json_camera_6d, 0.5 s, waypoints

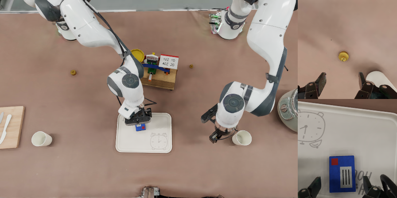R -54 121 1026, 5 55 83, -99 15 -4, 75. L 361 191 945, 18 51 84, 79 -58 18, 60. Camera 1050, -2 -33 -94
{"right": {"position": [-0.054, 0.121, 1.026], "rotation": [0.149, 0.818, -0.555, -0.987, 0.153, -0.040], "gripper": 0.075}, "left": {"position": [0.361, 0.191, 0.945], "rotation": [-0.583, -0.636, 0.506, 0.793, -0.581, 0.183], "gripper": 0.060}}

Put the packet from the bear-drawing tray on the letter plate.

{"right": {"position": [-0.050, 0.132, 1.038], "rotation": [0.151, 0.814, -0.561, -0.987, 0.157, -0.037], "gripper": 0.076}, "left": {"position": [0.361, 0.191, 0.945], "rotation": [-0.583, -0.635, 0.507, 0.793, -0.582, 0.183], "gripper": 0.060}}
